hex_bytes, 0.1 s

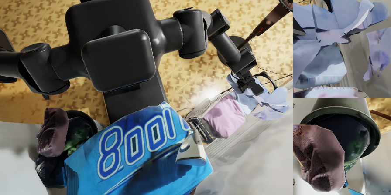R -591 1088 228, 4 58 -81, 3 -82 -58, 102. L 634 1078 270, 54 79 -30, -80 36 -49, 41. Camera 938, 0 98 20, 100 0 0

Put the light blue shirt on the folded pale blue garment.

8008008008008008000817F481B819800800800FFF
